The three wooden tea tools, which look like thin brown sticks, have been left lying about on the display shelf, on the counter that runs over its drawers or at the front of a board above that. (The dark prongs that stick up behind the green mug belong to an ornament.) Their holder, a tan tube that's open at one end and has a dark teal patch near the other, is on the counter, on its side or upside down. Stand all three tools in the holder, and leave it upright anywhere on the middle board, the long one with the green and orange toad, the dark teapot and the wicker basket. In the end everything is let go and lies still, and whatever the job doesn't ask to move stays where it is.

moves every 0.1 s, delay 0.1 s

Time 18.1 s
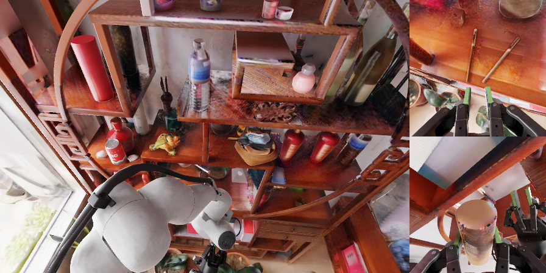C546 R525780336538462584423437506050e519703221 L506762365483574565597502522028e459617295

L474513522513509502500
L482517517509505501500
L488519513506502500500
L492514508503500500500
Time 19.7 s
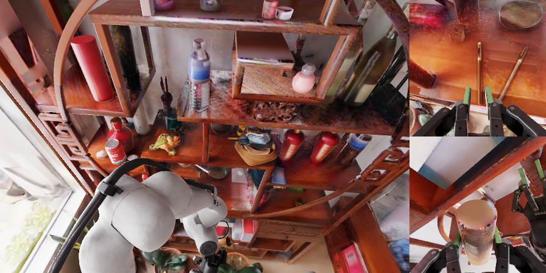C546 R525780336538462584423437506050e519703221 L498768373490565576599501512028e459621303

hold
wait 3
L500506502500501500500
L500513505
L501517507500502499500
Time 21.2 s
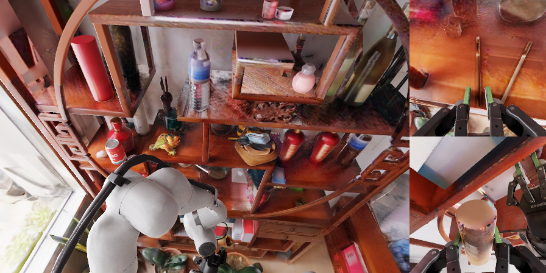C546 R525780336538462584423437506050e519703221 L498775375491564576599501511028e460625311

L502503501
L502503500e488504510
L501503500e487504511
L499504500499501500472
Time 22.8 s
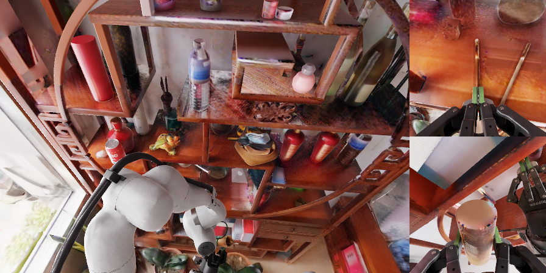C546 R525780336538462584423437506050e519703221 L499775375492564577599500511005e457626313

L502485475501487503495
L507481472502483503495
L513477472502481502495e515492482
L524472472500479500495e515491480
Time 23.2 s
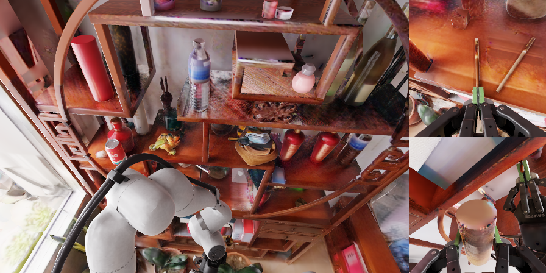C546 R525780336538462584423437506050e519703221 L500774367481565573597501524005e459626312

L533470474498478499495
L543468475494477496495
L551467475491477494495
L557465475488477492495
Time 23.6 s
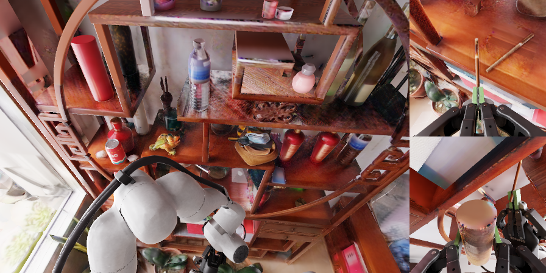C546 R525780336538462584423437506050e519703221 L511769357467571563589501545005e463625309

L561464475486478490495
L563462473483479488495
L563462471482480486495e504494488
L561461468480480484495e500493488
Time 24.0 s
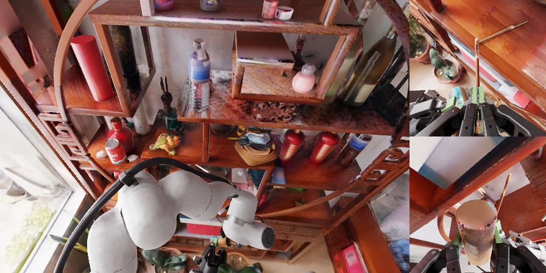C546 R525780336538462584423437506050e519703221 L529761346465584541577501564005e464624307

L559460466479481483495
L555457463478482481495
L550455462478482480495
L537459464481484482495
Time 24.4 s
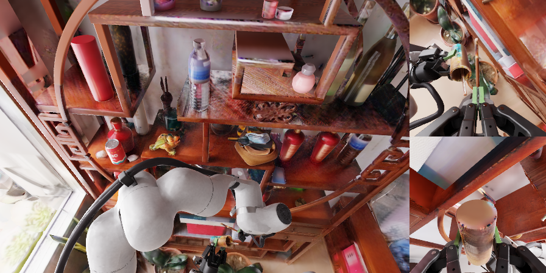C546 R525780336538462584423437506050e519703221 L547751334474596512562507578005e463624306

L525463467485486484495
L510475475490490489495e489481467
L499485482495493493495e493482465
L493494491499496497495
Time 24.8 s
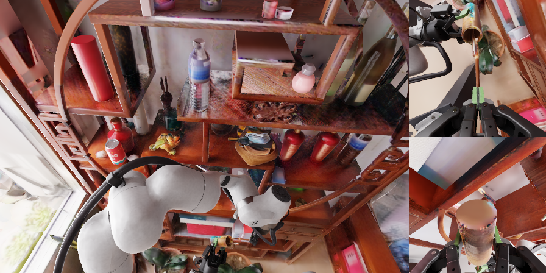C546 R525780336538462584423437506050e519703221 L556742323490599489552515584005e459621305

L492496496502498499495
L493497500503499500495
L495496501504499500495
L496496501504500500495
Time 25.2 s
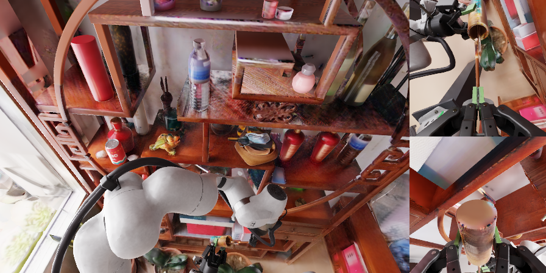C546 R525780336538462584423437506050e519703221 L555741321492599486551516585005e458620302

L496496501504500500495
L496496502504500500495
L497496503504500500495
L498497503
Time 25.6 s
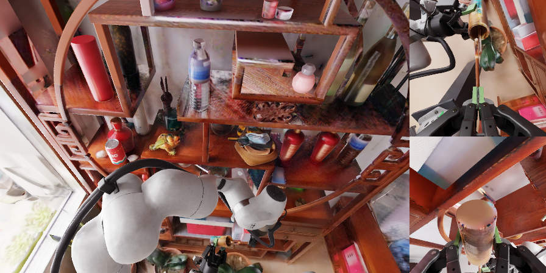C546 R525780336538462584423437506050e519703221 L554741321492599488551514585005e458618299

L499498502
hold
hold
hold
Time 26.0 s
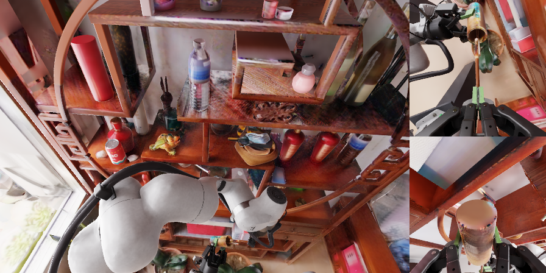C546 R525780336538462584423437506050e519703221 L553740322492599491551512585005e458617296

L502501499
L502501499
L502501499
L502501498
L502501498
L502501499
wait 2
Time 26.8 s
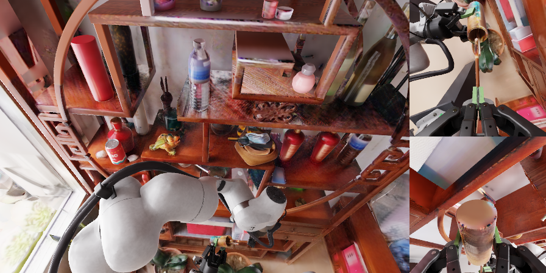C546 R525780336538462584423437506050e519703221 L553741321492599490551513585005e458617297

hold
L501498501
L501498501
L501498501
hold
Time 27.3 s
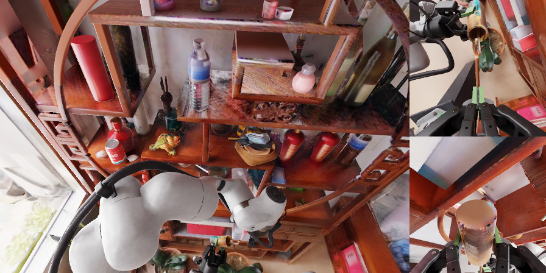C546 R525780336538462584423437506050e519703221 L554741321493599489551513585005e458618297

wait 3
L494505501
L490509502
L486515503
L483519504
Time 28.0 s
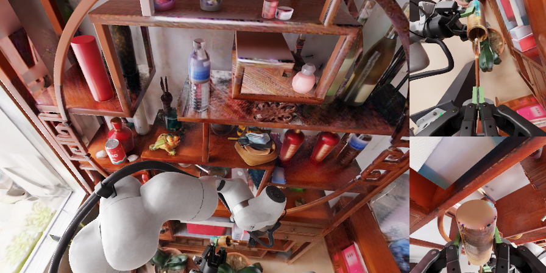C546 R525780336538462584423437506050e519703221 L553741322492599489550513585005e458618297

L478527507
L474533510
L471538511
L469541511
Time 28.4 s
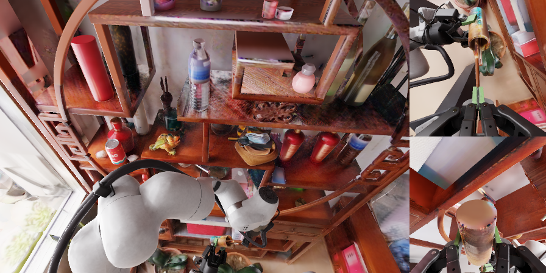C546 R525780336538462584423437506050e519703221 L547748324492599489550513586005e457618299

L470540510
L471539509
L477533507
L481527505
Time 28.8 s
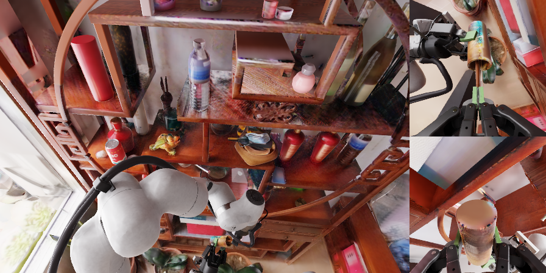C546 R525780336538462584423437506050e519703221 L539757327492599489550513586005e455620303

L489518502
L494511501
L497507500
L498505500e505499496
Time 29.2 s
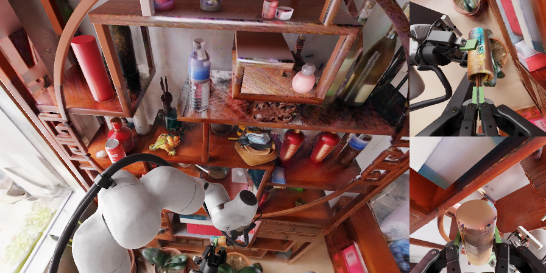C546 R525780336538462584423437506050e519703221 L536762329492599488550514586005e455621306

L498505500e505499496
L498505500
L497503499
L498502500
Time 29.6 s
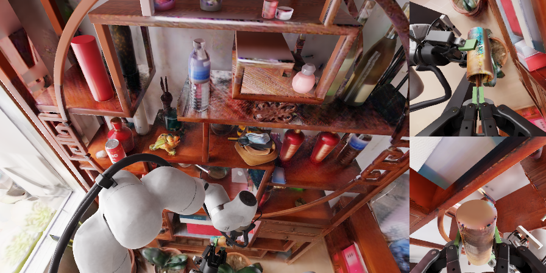C546 R525780336538462584423437506050e519703221 L536763328493599489550514585005e455621306

L498500501
L498499502
L498498502
L499498501
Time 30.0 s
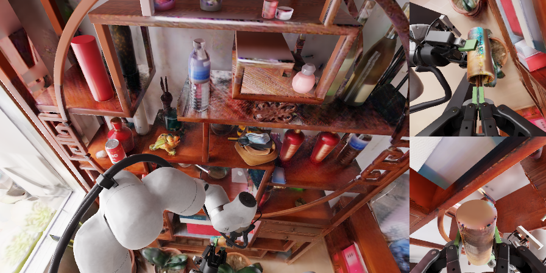C546 R525780336538462584423437506050e519703221 L536763328493599489551513585005e456621305

hold
hold
hold
hold
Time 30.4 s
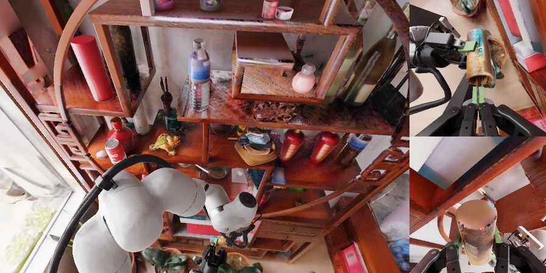C546 R525780336538462584423437506050e519703221 L535763329492599490551512585005e456621304

hold
L500501499499499500523
L500501499499499500523
L499496504502503501521
L498491509505507501512
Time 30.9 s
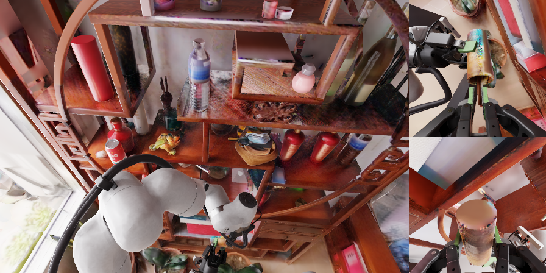C546 R525780336538462584423437506050e519703221 L535763329492599490551512585025e456620304

L492492521511515503500
L486493531517523505500
L480497538522529506500
L477501540523532506500
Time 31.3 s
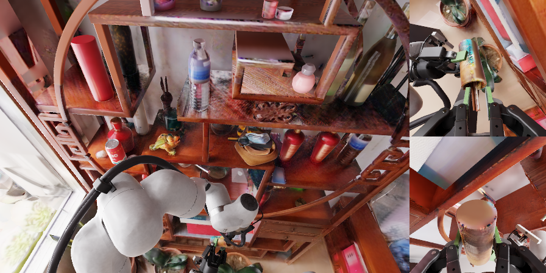C546 R525780336538462584423437506050e519703221 L533762335489599502563505577028e456619302

L476502538522533506500
L476503536521533507500
L477503533519532507500
L479502531518532506500
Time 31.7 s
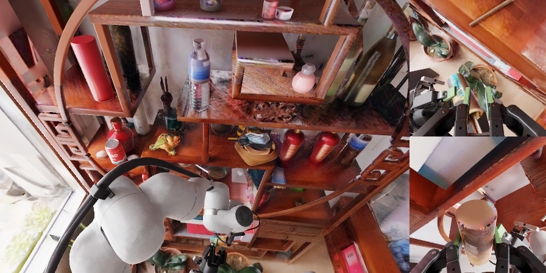C546 R525780336538462584423437506050e519703221 L526763348489594531588494547028e457618299

L480502529517531506500
L481501528516530506500
L482501526514530506500
L483500525513530505500
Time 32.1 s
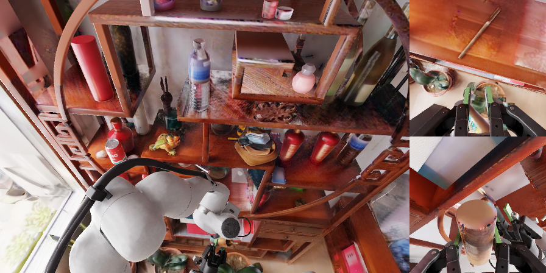C546 R525780336538462584423437506050e519703221 L520764357496588548598495518028e456618299

L483500525512530505500
L483500525511530505500
L483502525509528505500
L484503524507527505500
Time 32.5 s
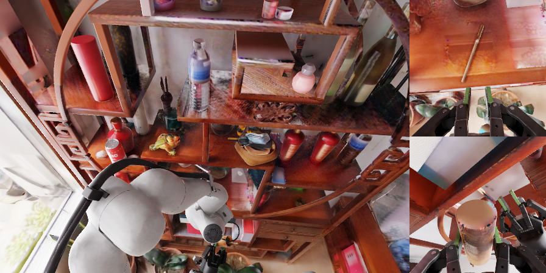C546 R525780336538462584423437506050e519703221 L514764366510580560598504480028e453618300

L487506522505524504500
L491509522504522503500
L497513519502517502500
L501518516500512500500
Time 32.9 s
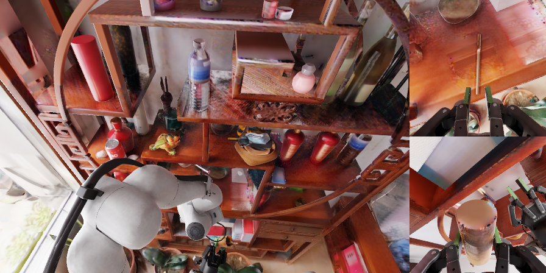C546 R525780336538462584423437506050e519703221 L509764371518576562590512459028e451619302

L504516511498507499500
L506513508498503498500e498511520
L506509506498501498500
L506507505498501498500
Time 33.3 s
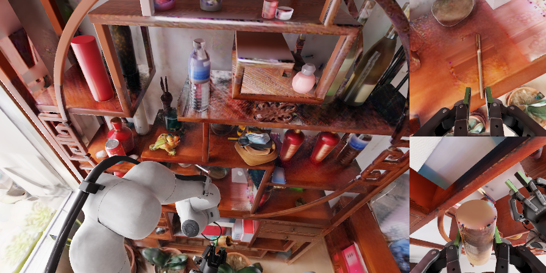C546 R525780336538462584423437506050e519703221 L508767374521576561587514452028e450621306

L507505503498501498500
L507505503498501497500
L506505502
L504505501
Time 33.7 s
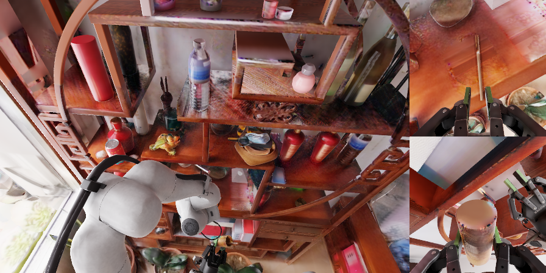C546 R525780336538462584423437506050e519703221 L510767374523576560586513451028e450621308

L502503501
hold
hold
hold
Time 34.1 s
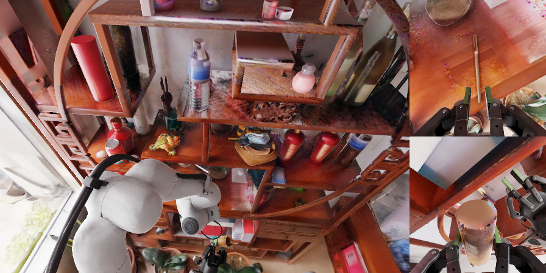C546 R525780336538462584423437506050e519703221 L510768375524577559587511451028e449622310

L499498499
L499498499
L499498499
L499498499
L499498499
L499498499
L499498499
L499498499
L499498499
L499498499
hold
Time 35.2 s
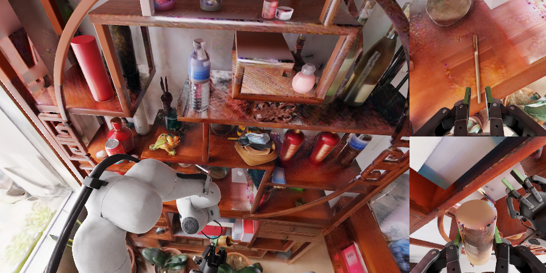C546 R525780336538462584423437506050e519703221 L510768375524577559587510451028e449622310

hold
hold
hold
hold
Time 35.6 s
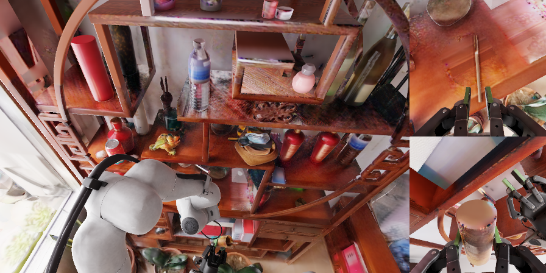C546 R525780336538462584423437506050e519703221 L510768375524577559587511451028e449622309

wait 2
L500509503500498501500
L500517504499497503500
L500521505499497503500
L500524506499497503500
L500523506499498503500
